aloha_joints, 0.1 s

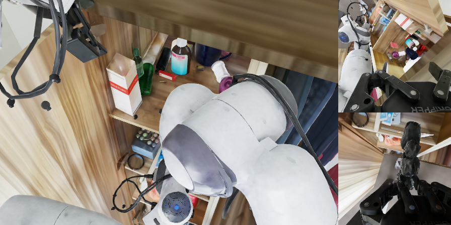R joints 52 38 -2 -136 -137 169 3, 233 74 -231, 27 10 -96, 7 -99 -8, 25. L joints -3 -63 5 -130 -6 95 62, 282 220 470, 45 -17 -88, 82 47 32, 88. Camera -105 6 835, 56 13 -82, 22 -98 0
[-0.049, -1.096, 0.087, -2.274, -0.105, 1.656, 1.090, 1.00, 0.911, 0.663, -0.039, -2.381, -2.392, 2.944, 0.052, 0.29]

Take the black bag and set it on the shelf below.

[-0.050, -1.097, 0.089, -2.280, -0.106, 1.661, 1.091, 1.00, 0.867, 0.793, -0.007, -2.275, -2.386, 2.874, 0.141, 0.00]
